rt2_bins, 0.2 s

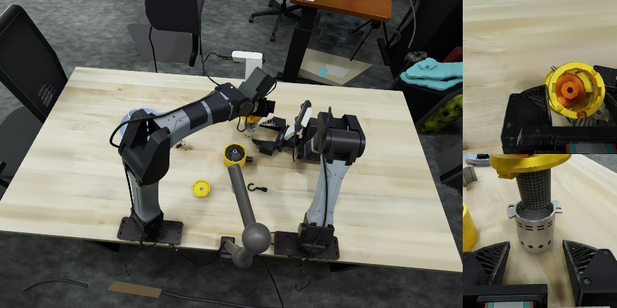R 409 -83 32, 34 92 -17, 94 -35 0, 74. L 418 -41 185, 69 -13 -71, -13 -99 6, 72. Camera -170 -8 846, 50 3 -87, 9 -100 2

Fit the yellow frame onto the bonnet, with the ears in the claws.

0 128 128 128 128 129 127 53 129 128 128 128 128 127 172
